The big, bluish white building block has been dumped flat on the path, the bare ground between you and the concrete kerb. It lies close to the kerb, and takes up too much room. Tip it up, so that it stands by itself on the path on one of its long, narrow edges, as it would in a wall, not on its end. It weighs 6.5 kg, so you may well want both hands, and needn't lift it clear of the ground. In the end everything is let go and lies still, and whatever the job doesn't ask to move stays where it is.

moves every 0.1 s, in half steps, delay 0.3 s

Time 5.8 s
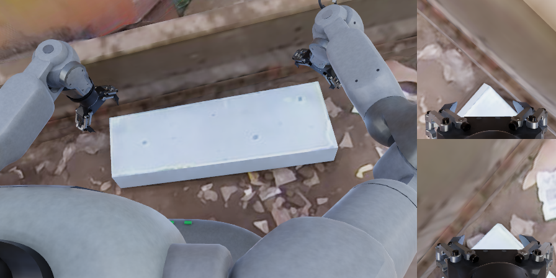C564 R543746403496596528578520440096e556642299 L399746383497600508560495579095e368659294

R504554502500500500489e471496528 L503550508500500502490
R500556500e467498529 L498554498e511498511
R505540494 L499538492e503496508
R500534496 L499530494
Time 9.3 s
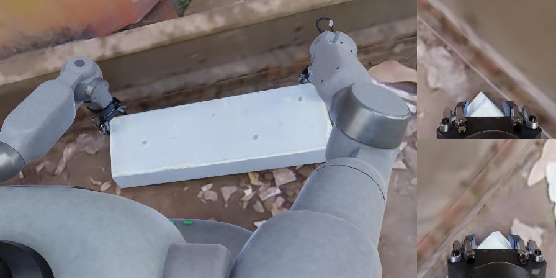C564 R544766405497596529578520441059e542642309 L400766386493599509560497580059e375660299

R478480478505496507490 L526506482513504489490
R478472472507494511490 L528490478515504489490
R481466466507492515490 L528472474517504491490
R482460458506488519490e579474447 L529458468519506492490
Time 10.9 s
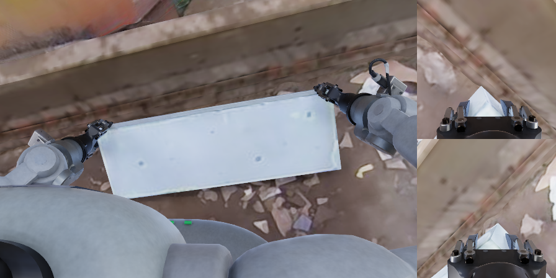C564 R545732382468567568575561475049e586624264 L403739369512574566563443552053e343652250

R495486419507474509490e514476461 L516472431513524489485e462442456
R495488421509476507494 L516476433513522491489e472448459
R493490423511478507500 L514478433513522493492
R493494427512480505500 L514484437514520495492
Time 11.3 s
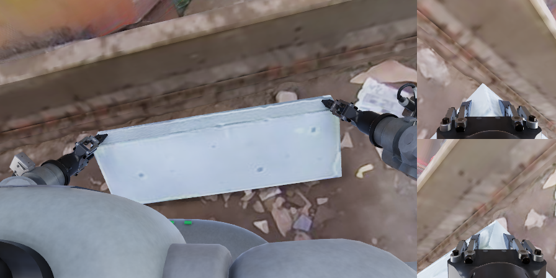C564 R546727369455558567574566492040e590618255 L404732357528564572565432535047e333640241

R494496433512482503500 L513486441514518497490
R493500441510482503500 L513490447512518497490
R493502449510484503500 L512492455510516497504
R491502469506490501500 L508496473506510499500
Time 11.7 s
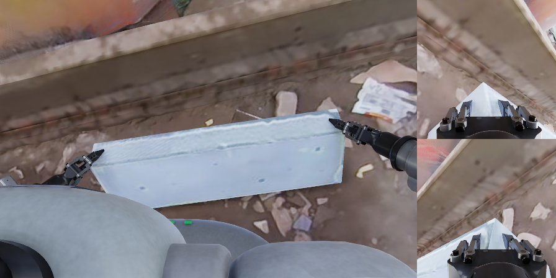C564 R548724356445551566573568509038e591614251 L405729346539555574567428518045e329632236

R490502475504492500500 L508496479506508499500
R490502475506492501500 L508496479506508499500e503498488
R490502475506492503500 L508496479506508499500
R490500481504494502500 L507496485506506499500
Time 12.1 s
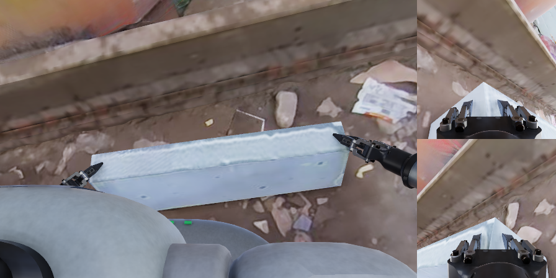C564 R548724349440548564572567517038e592613249 L405728340545551573567427509043e327628234

R489500485504494500500 L507496489506504499500
R489500487506494501500 L507496491504504498500
R489500491 L507496495
R489498493 L507496495504504500500
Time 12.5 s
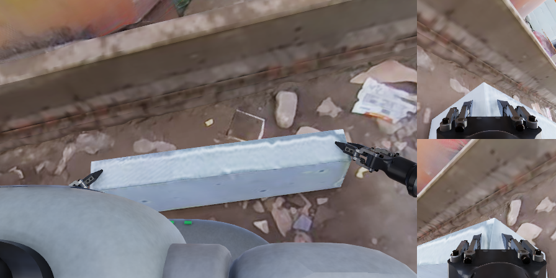C564 R549725344438546563572566523037e592613249 L405728335549548573568427502043e327627233

R489498491504496502500 L507496493504504500500
R489498493 L506496497
R488498499 L506494503
R488498499 L506494503
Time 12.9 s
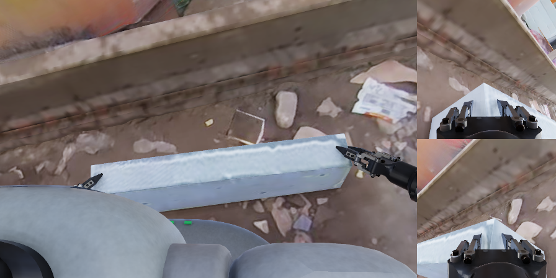C564 R549725342437545563571565525037e592613248 L406729333550547573568427499042e327627232

R488498499 L506494501
R490498499 L506494501
R490498499 L506496501
R490498499 L506496501
R490498499 L506496501
R490498499 L506496501
R490498499 L504496500
R490498499 L504496500
R490498499 L506496501
R490498499 L506496501
R494498499500498500512 L502496500502502498514
R498498500500498500512 L500498500502502498512
R504494500500498500527 L494494499500500500526
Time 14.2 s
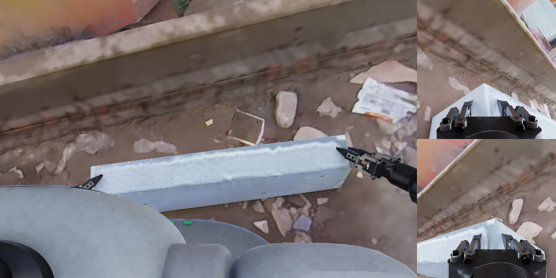C564 R549725342436544563571565526037e592614248 L406729333550547573568427499042e327627232

R514490503500500500521 L484494499498498502519
R532474507500502500531 L472476497500498502531
R549456508500502498521 L464460497500500500521
R563432512500502496526 L454440496500500500520
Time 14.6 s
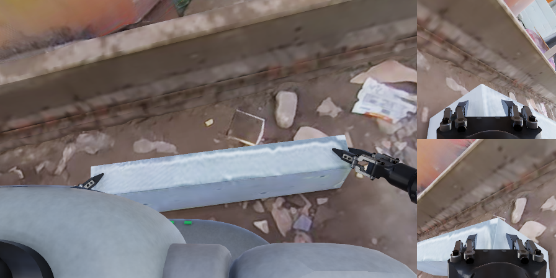C564 R547724341434543562569566528063e592612248 L405727333551546573568427498068e325624233

R565418512500504496517 L450424498500500500511
R561416510502504496510 L460422494500500500506
R554422507 L468426495e475404538
R535454507 L488458495e489448515
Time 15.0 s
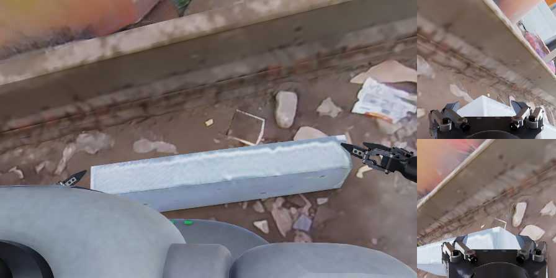C564 R555713342434543562569567527094e593606246 L395717332551546573568427499094e320611237

R521480508 L500486500
R510496503
R510496503
R512496503
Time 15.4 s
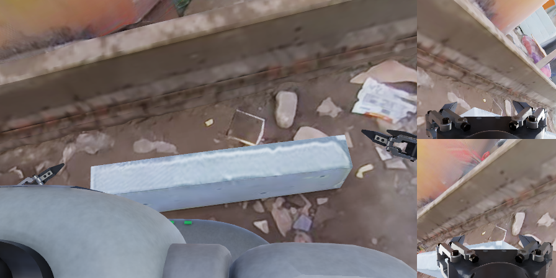C564 R561704343435543562570566527097e595598244 L391707332551546573568427498096e316598242

R512498503
R510498503
R508498503
R506498503
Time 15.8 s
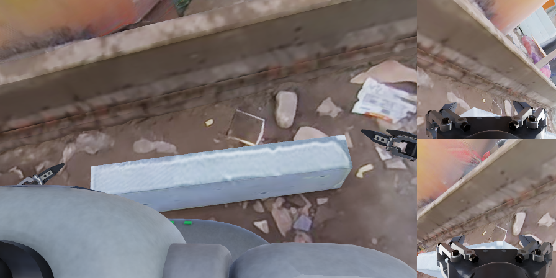C564 R561703343435543562570566527097e595597244 L391707332551546573568427498096e316598242

R504500502
hold
hold
hold
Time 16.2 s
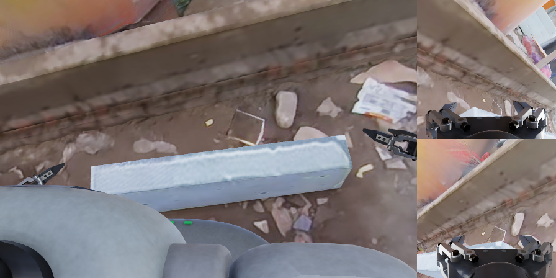C564 R562703343435543563570566527097e595597244 L391707332551546573568427498096e316598242

hold
hold
hold
hold
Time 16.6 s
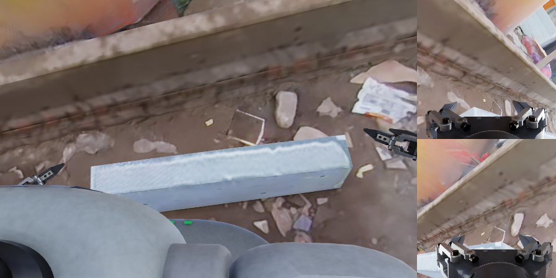C564 R562703343435543563570566527097e595597244 L391707332551546573568427499096e316598242

hold
hold
hold
hold
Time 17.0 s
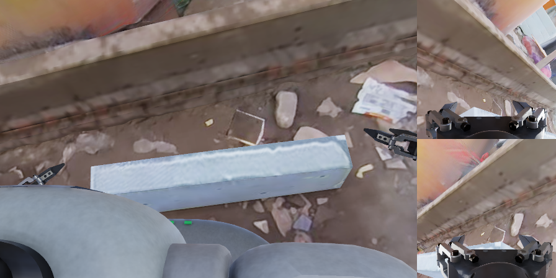C564 R562703343435543563570566527097e595597244 L391707332551546573568427499096e316598242

hold
hold
hold
hold
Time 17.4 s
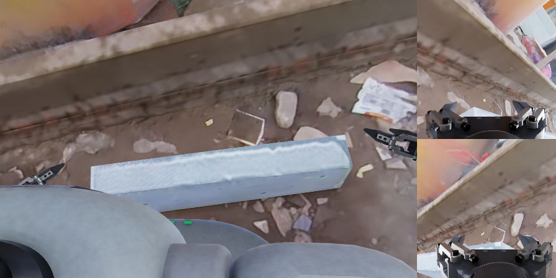C564 R562703343435543563570566527097e595597244 L391707332551546573568427499096e316598242

done
